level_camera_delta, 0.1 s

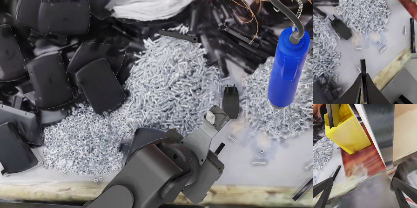R 252 1074 128, 2 63 77, 85 39 -35, 99. L -27 1077 212, 42 86 28, 71 -12 -70, 7. Camera 1139, -10 96 27, 99 10 0

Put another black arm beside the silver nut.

R501502499 L524506474499512506493
